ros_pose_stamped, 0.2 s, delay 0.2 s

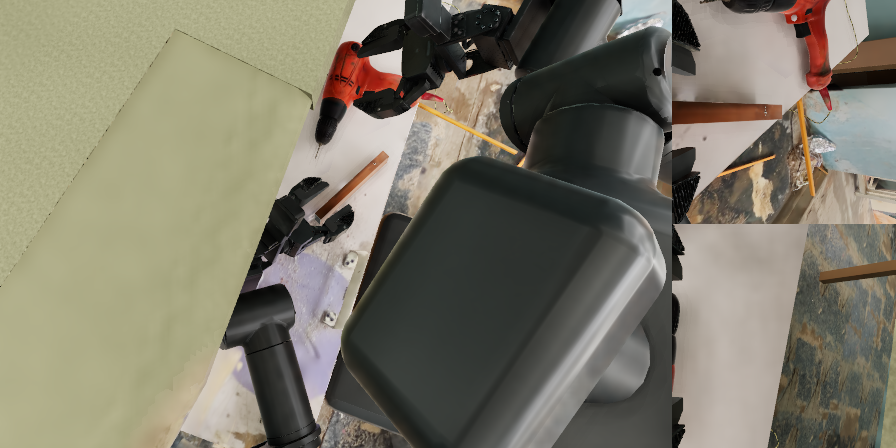R 268 -348 192, 79 18 -59, 24 -97 3, 82. L 237 -176 52, -40 -78 -47, -89 46 1, 55. Camera 168 29 845, 6 -19 -98, -95 -32 0
right_pose: {position: {x: 0.2682, y: -0.3481, z: 0.1919}, orientation: {x: -0.883, y: -0.117, z: -0.453, w: 0.041}}
right_gripper: {position: 0.0824}
left_pose: {position: {x: 0.2367, y: -0.1756, z: 0.0520}, orientation: {x: 0.449, y: -0.732, z: 0.265, w: 0.439}}
left_gripper: {position: 0.0548}

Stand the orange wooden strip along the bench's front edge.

left_pose: {position: {x: 0.2289, y: -0.1895, z: 0.0358}, orientation: {x: 0.447, y: -0.733, z: 0.264, w: 0.439}}
left_gripper: {position: 0.0550}
